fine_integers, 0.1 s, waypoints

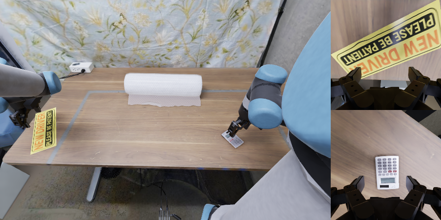R 431 -294 70, 0 0 -100, -52 86 0, 75. L 494 643 75, 1 20 -98, -100 -1 -2, 85. Camera 44 6 627, 67 2 -74, 2 -100 -2
43093,-29440,7038,8397,-30233,-51,7480,49418,64290,7455,-21248,20965,1955,8484

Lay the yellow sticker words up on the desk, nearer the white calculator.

43223,-28936,3045,8935,-30079,-50,7493,49374,64819,2221,-21132,21125,2014,8493
